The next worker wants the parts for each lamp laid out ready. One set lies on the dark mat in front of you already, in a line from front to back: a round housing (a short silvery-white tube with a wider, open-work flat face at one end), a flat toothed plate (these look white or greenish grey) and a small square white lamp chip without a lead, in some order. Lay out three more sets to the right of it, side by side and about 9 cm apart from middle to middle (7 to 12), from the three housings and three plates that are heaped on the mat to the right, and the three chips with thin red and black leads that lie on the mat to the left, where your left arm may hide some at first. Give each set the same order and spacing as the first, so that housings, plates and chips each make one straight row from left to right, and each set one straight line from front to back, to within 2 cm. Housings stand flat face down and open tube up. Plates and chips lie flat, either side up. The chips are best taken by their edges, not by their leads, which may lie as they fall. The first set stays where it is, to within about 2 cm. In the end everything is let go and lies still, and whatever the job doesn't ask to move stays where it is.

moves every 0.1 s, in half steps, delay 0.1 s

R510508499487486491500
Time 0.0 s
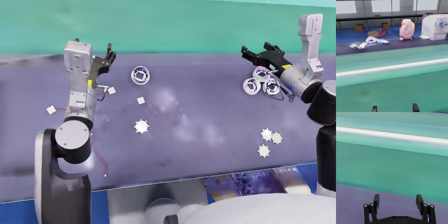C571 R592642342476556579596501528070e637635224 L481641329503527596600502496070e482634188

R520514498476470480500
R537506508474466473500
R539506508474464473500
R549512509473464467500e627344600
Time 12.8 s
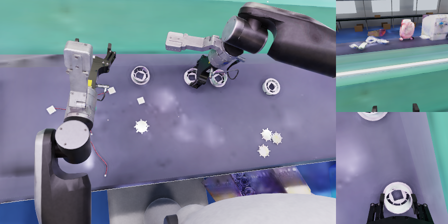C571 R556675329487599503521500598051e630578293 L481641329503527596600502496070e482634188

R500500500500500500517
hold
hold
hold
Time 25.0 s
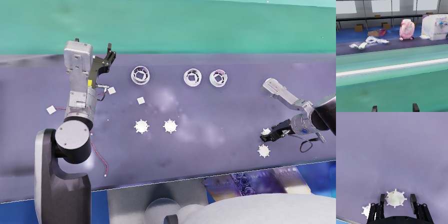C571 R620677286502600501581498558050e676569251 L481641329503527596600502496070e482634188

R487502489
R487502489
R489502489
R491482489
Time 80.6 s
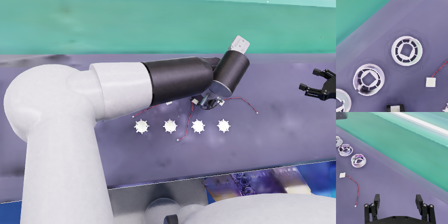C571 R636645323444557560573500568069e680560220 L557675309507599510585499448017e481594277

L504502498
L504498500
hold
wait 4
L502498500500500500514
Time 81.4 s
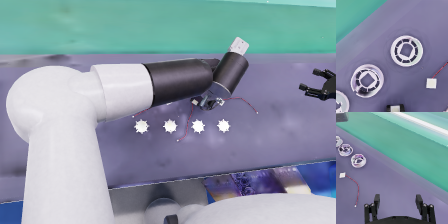C571 R636645323444557560573500568069e680560220 L558676308507599510585499448017e482594276

L500500500500500500511
L500500500500500500507
hold
hold
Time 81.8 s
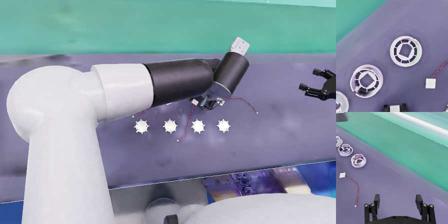C571 R636645323444557560573500568069e680560220 L558676308507599510585499447028e482594277

hold
L498476500
L498452500502500498500
L486418505511500495500
L472398501515500493500e439430506
L426424501515500491500e401436485
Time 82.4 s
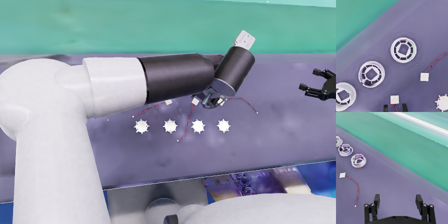C571 R636645323444557560573500568069e680560220 L556665308509599513585499448028e476589276

L385458501515502493500
L360480495513498493500
L364480489513498491500
L364482489513498493500
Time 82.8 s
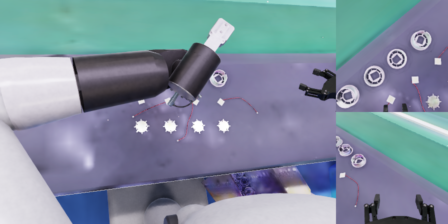C571 R636645323444557560573500568069e680560220 L535655308515596523585499447028e453581267

L366484489513498493500
L370484490511498493500
L373486488509498493500
L402488491509498495500
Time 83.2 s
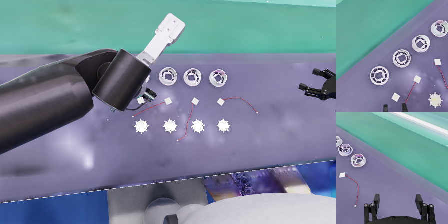C571 R636645323444557560573500568069e680560220 L509652307521592532584500446028e433578244

L429492491506496497500
L468496495
L488500499
hold
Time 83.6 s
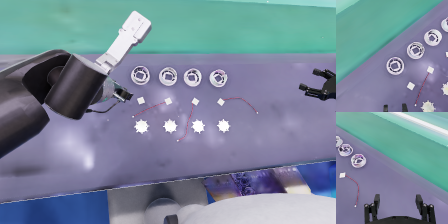C571 R636645323444557560573500568069e680560220 L497650306522591536585500448028e427575231

hold
hold
hold
hold
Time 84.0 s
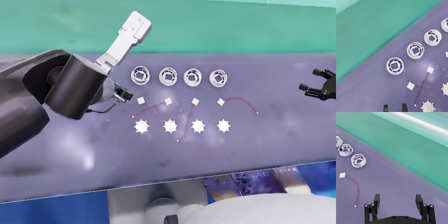C571 R636645323444557560573500568069e680560220 L497650306522591536585500447028e427575231

hold
hold
hold
hold
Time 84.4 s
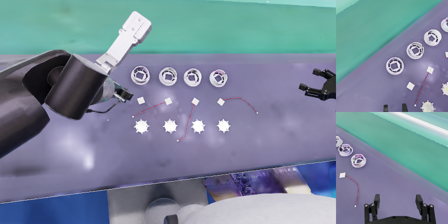C571 R636645323444557560573500568069e680560220 L498650306523591536585500447028e427575231

hold
hold
hold
hold
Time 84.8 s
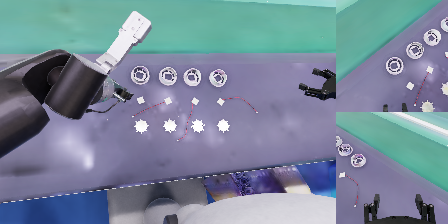C571 R636645323444557560573500568069e680560220 L498650306523591536585500447028e427575231

done
